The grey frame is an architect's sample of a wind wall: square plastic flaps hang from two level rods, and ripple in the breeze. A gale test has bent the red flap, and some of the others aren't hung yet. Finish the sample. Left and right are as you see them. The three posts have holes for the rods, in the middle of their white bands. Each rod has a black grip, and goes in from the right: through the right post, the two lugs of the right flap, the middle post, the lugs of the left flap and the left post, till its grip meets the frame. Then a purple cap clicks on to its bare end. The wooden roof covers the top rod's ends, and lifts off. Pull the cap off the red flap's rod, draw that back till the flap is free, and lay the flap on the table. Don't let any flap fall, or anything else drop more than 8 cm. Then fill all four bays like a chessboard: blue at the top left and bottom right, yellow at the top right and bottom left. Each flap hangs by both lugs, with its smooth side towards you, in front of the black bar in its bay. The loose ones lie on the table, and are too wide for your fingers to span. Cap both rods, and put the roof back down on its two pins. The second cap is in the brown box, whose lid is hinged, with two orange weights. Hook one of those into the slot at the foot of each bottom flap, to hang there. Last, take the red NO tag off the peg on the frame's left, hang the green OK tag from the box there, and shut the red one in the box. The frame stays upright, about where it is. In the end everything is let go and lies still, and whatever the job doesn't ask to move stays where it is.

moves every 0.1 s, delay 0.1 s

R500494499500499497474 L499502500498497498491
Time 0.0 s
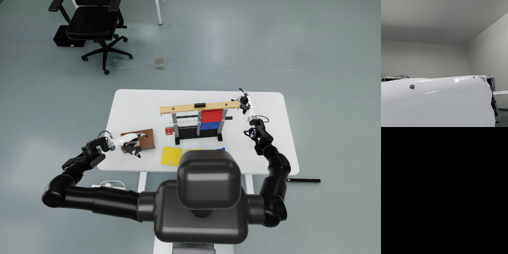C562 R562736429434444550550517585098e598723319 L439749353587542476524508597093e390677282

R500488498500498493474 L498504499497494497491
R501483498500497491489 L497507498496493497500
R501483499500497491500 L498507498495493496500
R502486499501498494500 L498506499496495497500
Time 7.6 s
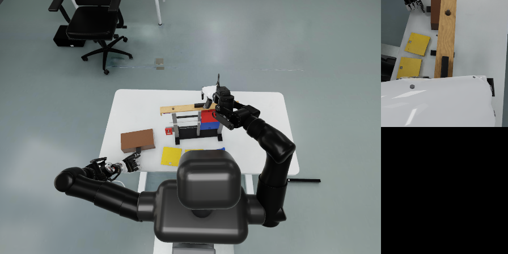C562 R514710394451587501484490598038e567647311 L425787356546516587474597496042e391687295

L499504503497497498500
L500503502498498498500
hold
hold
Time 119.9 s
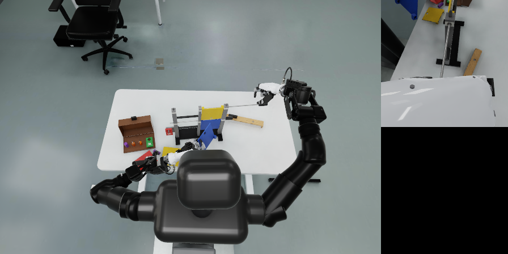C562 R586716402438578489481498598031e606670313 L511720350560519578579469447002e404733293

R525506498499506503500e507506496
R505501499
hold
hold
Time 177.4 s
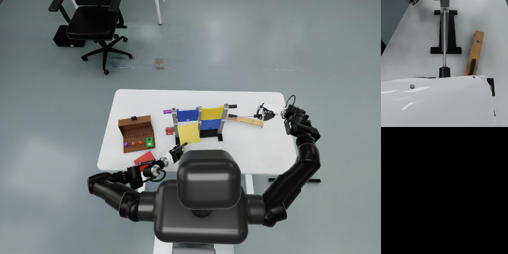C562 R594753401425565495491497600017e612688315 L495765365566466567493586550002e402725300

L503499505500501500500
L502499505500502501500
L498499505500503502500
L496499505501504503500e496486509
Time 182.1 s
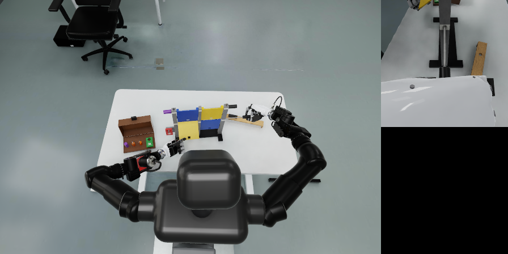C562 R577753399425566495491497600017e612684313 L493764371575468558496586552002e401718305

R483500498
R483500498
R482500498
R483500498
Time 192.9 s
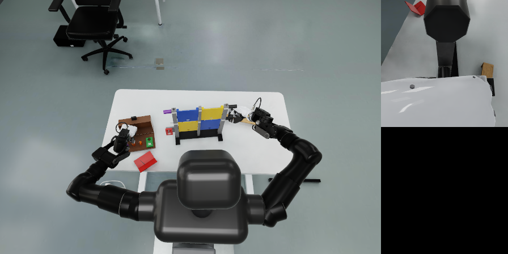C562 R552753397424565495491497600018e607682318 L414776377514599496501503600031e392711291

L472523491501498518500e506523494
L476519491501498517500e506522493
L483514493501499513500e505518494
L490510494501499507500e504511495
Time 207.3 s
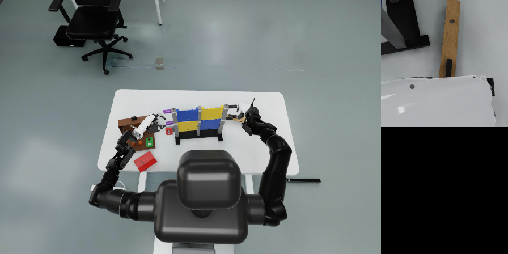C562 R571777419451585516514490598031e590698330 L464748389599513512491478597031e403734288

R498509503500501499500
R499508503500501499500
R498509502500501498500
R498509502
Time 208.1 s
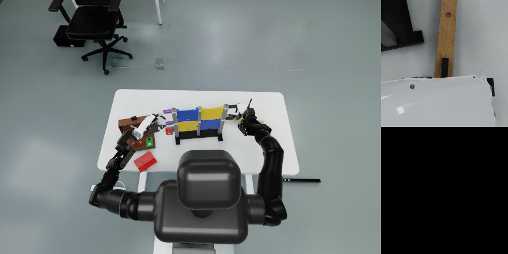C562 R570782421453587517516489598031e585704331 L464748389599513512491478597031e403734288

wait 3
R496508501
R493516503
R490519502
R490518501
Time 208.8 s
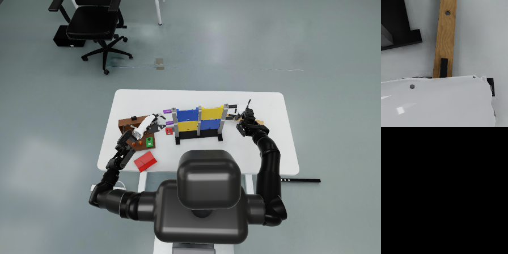C562 R569786422454587517516489598031e582707331 L464748389599513512491478597031e403734288

R493510500499501500466
R496505499499501500466
R499501500500500500490
R500500500500500501493
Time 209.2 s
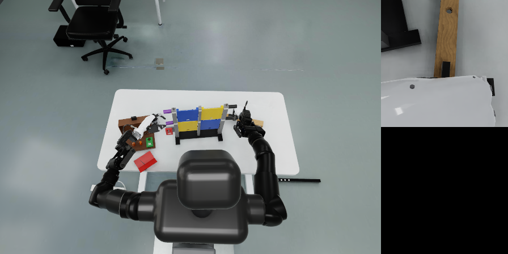C562 R567789422454587517516489598012e578711331 L464748389599513512491478597031e403734288

R500500500500500501493
R500500499500500500493
R500478499
R500455500
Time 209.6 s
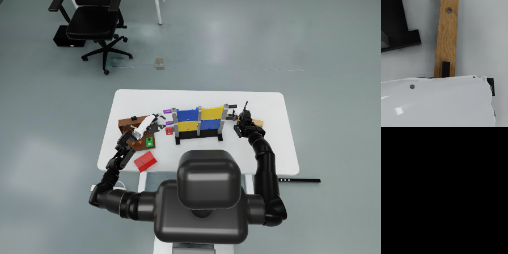C562 R567788422454587516516490598012e579710331 L464748389599513512491478597031e403734288

R502461505
R503482504
hold
hold
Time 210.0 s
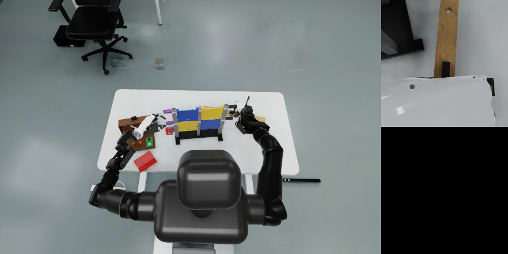C562 R567778422454587517516490598012e584701332 L464748389599513512491478597031e403734288

R501498501
R500498501
hold
hold
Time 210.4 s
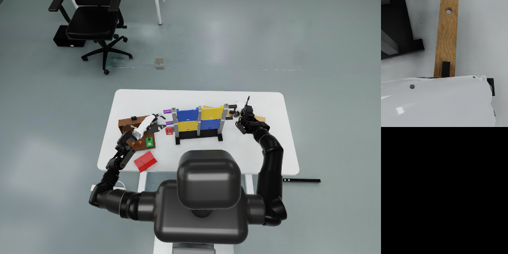C562 R567778422454587517516490598012e584699331 L464748389599513512491478597032e403734288

hold
R502487506501499500493e501494500
R506452517504498500493e503476500
R512409527508497500493e505454497
R514377528511495501493e507440492
R513369520512495501493e507439486
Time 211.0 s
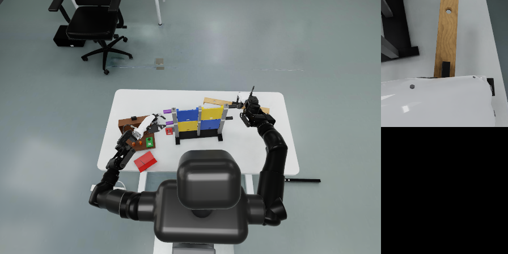C562 R569749429452585520511483598012e585687330 L464748389599513512491478597032e403734288

R511383509511497502493e506449483
R507421502507498502493e505467486
R503466500503499501493e502486494
R501493500
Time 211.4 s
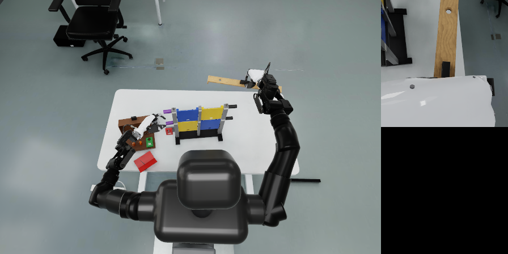C562 R572717432449582527508474596012e587672326 L464748389599513512491478597032e403734288

hold
hold
hold
R487496498500498500493e497496499
R454486492499494502493e488485497
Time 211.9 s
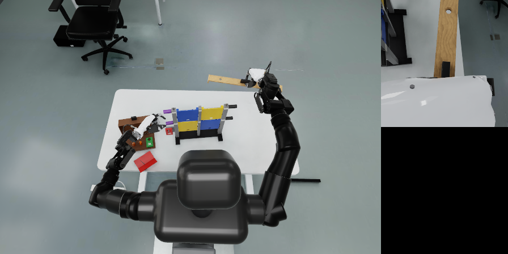C562 R571716431449582526508474596012e585669325 L464748389599513512491478597032e403734288

R414475480498489504493e475472494
R389470464497486502493e465462487
R387473447495486498493e459458480
R401483435493488495493e458459473
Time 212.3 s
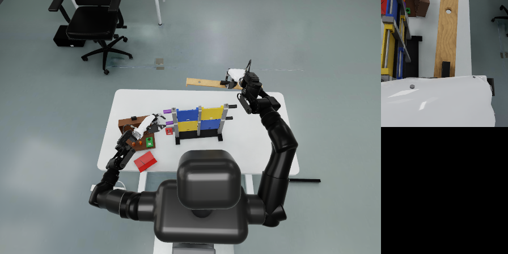C562 R538708420442580515496479598012e577660322 L464748389599513512491478597032e403734288

R425493434493491492493e461464470
R452501444495494491493e469473472
R475502464498497493493e480484481
R492501486499499496493e492493491
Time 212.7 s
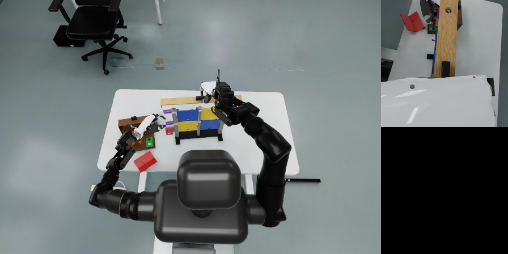C562 R512706396449586501484489598012e564648312 L464748389599513512491478597032e403734288

R499499498
hold
hold
hold
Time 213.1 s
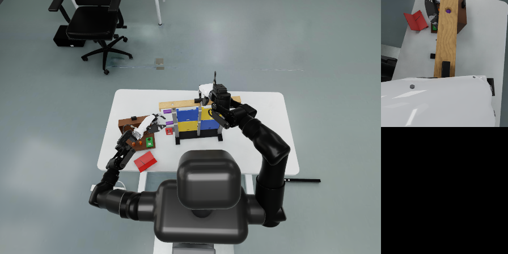C562 R511706394451587501483490598012e562647310 L464748389599513512491478597032e403734288

R501510500
R502519499500501500493
R502521498
R501516499
R500514500
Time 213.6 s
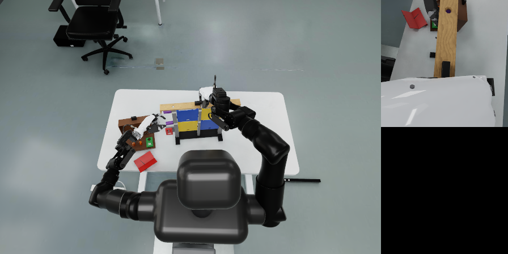C562 R511712394450587501484490598012e562647311 L464748389599513512491478597032e403734288

R500514499
R500509499
R500504500
R500502500500500499535
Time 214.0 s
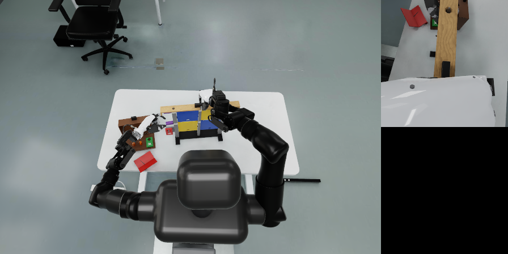C562 R511715394451587501484490598012e562648312 L464748389599513512491478597032e403734288

R500501500500500499535
R500500501500500500522
R500500500500500500505
hold
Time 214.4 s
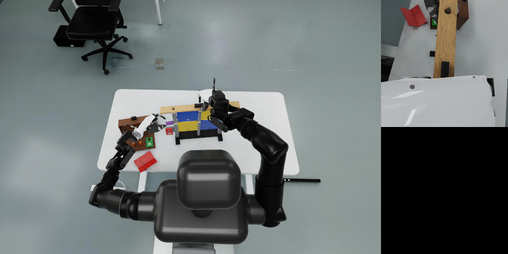C562 R511715394451587501484490598035e562648312 L464748389599513512491478597032e403734288

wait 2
R505492500
R510483500
R511472502
R509468502
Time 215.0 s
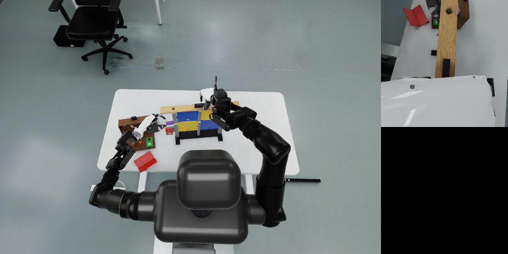C562 R514710393451587500484491598035e563647310 L464748389599513512491478597032e403734288

R505479502
R501492501
hold
hold
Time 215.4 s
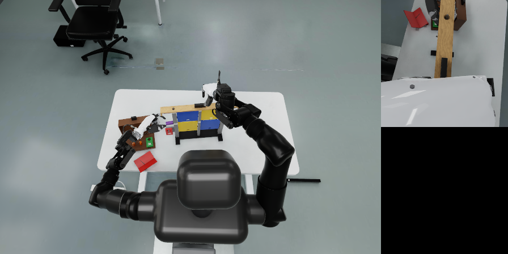C562 R515705394451587501484490598035e565645309 L464748389599513512491478597032e403734288

R507498502501501500500e503499499
R524493507503502498500e511497496
R549487512506504497500e522494491
R571485512507505496500e532492485
R588487508507506496500e540493480
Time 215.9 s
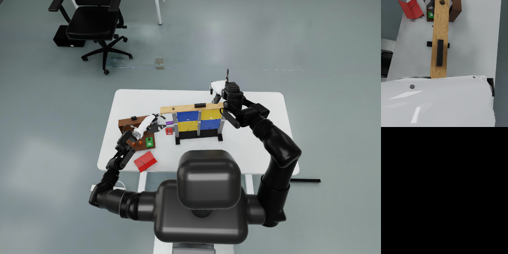C562 R529702397455589508487485598035e571644306 L464748389599513512491478597032e403734288

R597492500506506496500e546495476
R598503489503505497500e550500472
R592516477500504499500e552505470
R580529467497502502500e551511469
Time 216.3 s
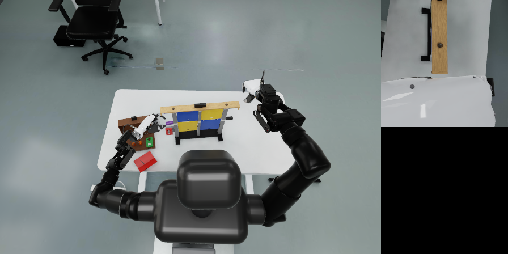C562 R567702396463591516492479598035e588643297 L464748389599513512491478597032e403734288

R561539460495499505500e548516469
R542545457495496507500e543520471
R524545458495495508500e537522475
R509540462495495508500e529521480
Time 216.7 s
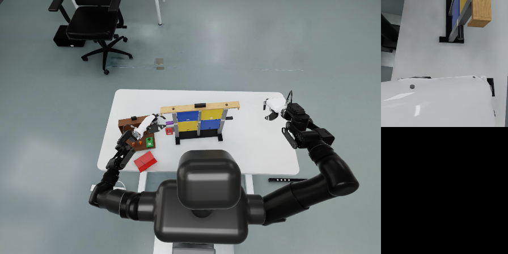C562 R592721378457590507489487599035e607649285 L464748389599513512491478597032e403734288

R500530471496495507500e521517485
R498518483498496505500e513511492
R498506494499498503500e505505497
hold
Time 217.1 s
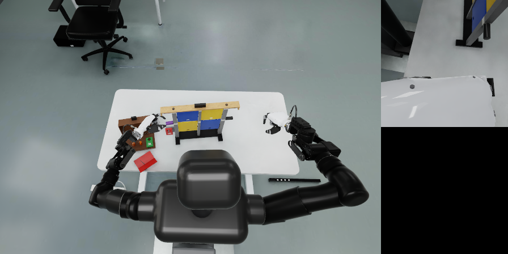C562 R592729370451587501484490598035e614654281 L464748389599513512491478597032e403734288

hold
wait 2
Le500500500
L499500500499500499500e500500500
L498499500498499497500e499499499
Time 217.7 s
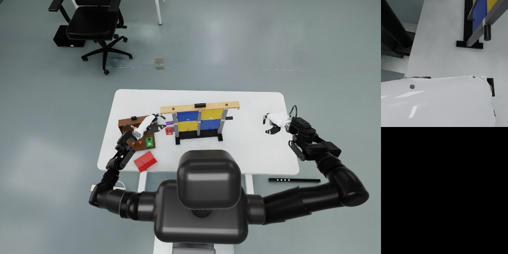C562 R592729370451587501484490598035e614655281 L465748389599512511491478597032e403734288

L497499500497498495500e499499498
L496500500496498494500e498499497
L496500499495497492500e498499497
L495500499494496491500e498498496
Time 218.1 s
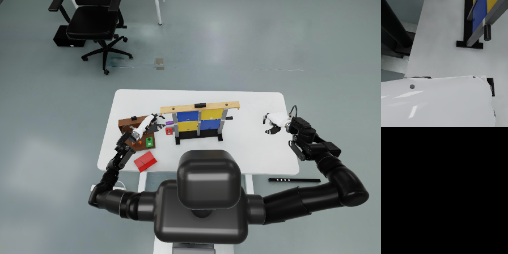C562 R592729370451587501484490598035e614655281 L463747389599503514486484598032e403733287

L494500499492496490500e497498496
L493499499492496489500e497498496
L492500499491496488500e497498495
L491501499490495487500e497498495
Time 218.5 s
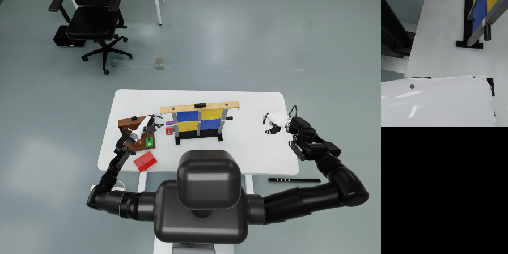C562 R592729370451587501484490598036e614655281 L461746389597490520480497598032e402733286

L490502500489494486500e497497495
L489504500488494485500e496497494
L488505499488494484500e496497494
L486506499487493484500e496496493
